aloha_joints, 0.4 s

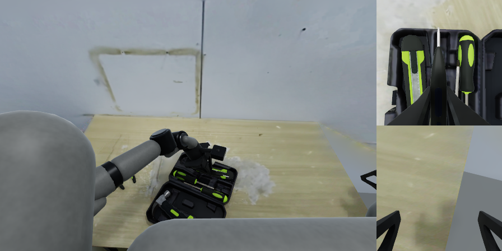R joints 39 50 53 -113 19 45 -53, 360 -536 147, 57 9 -82, 17 -99 1, 89. L joints -17 33 -44 -101 -24 10 -71, 422 -4 93, -20 -50 -85, -92 39 -1, 17. Torso joints 720. Base. Camera 65 59 699, 69 1 -72, 0 -100 -2
[-0.290, 0.572, -0.772, -1.755, -0.420, 0.175, -1.235, 0.19, 0.681, 0.875, 0.932, -1.979, 0.339, 0.789, -0.925, 0.99, 0.720, 0.000, 0.000, 0.000]

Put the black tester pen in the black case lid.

[-0.292, 0.535, -0.782, -1.706, -0.447, 0.153, -1.236, 0.00, 0.681, 0.875, 0.932, -1.979, 0.339, 0.789, -0.925, 0.99, 0.720, 0.000, 0.000, 0.000]
